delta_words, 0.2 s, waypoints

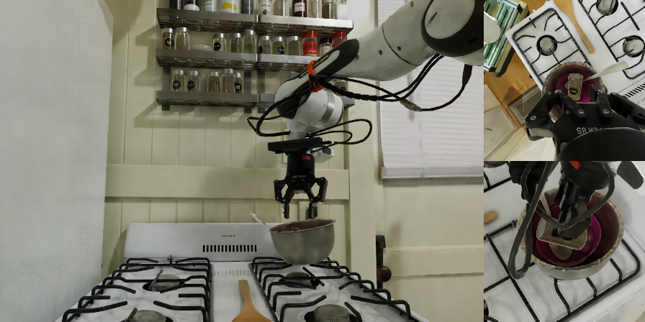R 145 65 809, -10 95 -29, -88 5 47, 59. Camera 209, 0 -9 100, 100 0 0

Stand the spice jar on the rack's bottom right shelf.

R right 2 down 31 away 15 tipnear 8 ccw 1 tipleft 4 close 1
